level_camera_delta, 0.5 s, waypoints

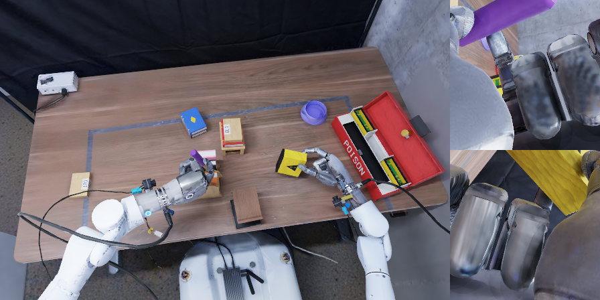R 251 915 404, -97 13 19, -21 -17 -96, 28, tips -52 -147 238, -49 -184 239, -25 -147 137, -3 -149 134, 15 -155 126. L -74 809 355, 8 25 96, 93 -38 2, 13, tips -66 156 224, -70 181 226, -35 153 129, -16 156 127, 5 164 120. Camera 1038, 0 90 44, 100 0 0

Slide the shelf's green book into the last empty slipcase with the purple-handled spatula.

R559520511493512498472t500500500i500501500 L500500500500500500487t500500500i500500500
